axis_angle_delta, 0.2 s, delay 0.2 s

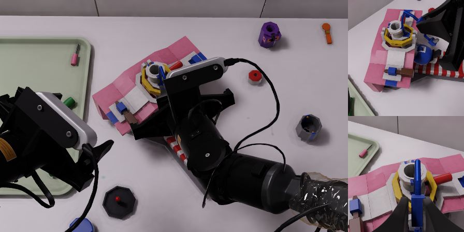R 331 16 199, 79 30 -54, 37 -93 2, 11. L 232 138 289, 63 -48 -61, -65 -75 -9, 97. Camera -28 -8 864, 43 2 -90, 2 -100 -1

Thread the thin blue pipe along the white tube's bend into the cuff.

right position: 0.1 0.1 -0.9; rotation: -0.38 0.92 0.07 5.9; gripper: 0.0
left position: 0.0 0.0 0.0; gripper: 9.9
